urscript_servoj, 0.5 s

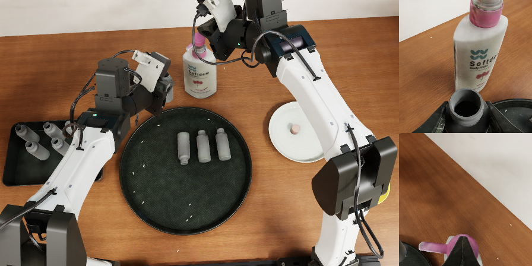R joints 18 117 113 -32 -29 -19, 513 -1 287, 54 68 -50, 79 -62 1, 0. L joints -11 93 63 -5 22 13, 443 94 194, 66 -53 -53, -61 -79 3, 30. Camera 24 20 891, 37 0 -93, -5 -100 -2
servoj([0.3135, 2.0350, 1.9705, -0.5606, -0.5003, -0.3403]) # right
rq_move(255) # right
servoj([-0.1956, 1.6316, 1.1052, -0.0946, 0.3923, 0.2315]) # left
rq_move(172) # left

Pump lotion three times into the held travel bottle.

servoj([0.3126, 2.0628, 1.9782, -0.5525, -0.5130, -0.3395]) # right
rq_move(254) # right
servoj([0.1171, 1.2043, 0.5332, 0.1749, 0.3386, 0.1775]) # left
rq_move(255) # left
